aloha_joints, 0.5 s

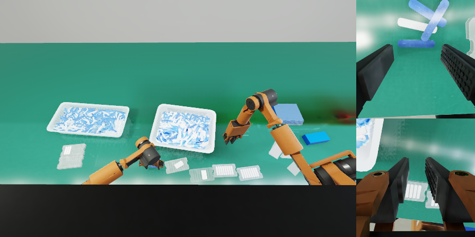R joints 133 -75 -123 -72 33 103 14, 430 -263 134, 0 0 -100, 19 -98 0, 21. L joints -91 -97 142 -82 3 88 -49, 328 140 20, 0 0 -100, -6 -100 0, 59. Torso joints 67. Base. Camera 60 0 944, 53 0 -85, 0 -100 0
[-1.593, -1.684, 2.485, -1.426, 0.052, 1.531, -0.860, 0.81, 2.321, -1.304, -2.143, -1.255, 0.578, 1.799, 0.249, 0.29, 0.067, 0.000, 0.000, 0.000]

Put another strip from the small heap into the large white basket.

[-1.600, -1.676, 2.502, -1.425, 0.037, 1.527, -0.880, 0.84, 2.321, -1.304, -2.143, -1.255, 0.578, 1.799, 0.249, 0.31, 0.067, 0.000, 0.000, 0.000]
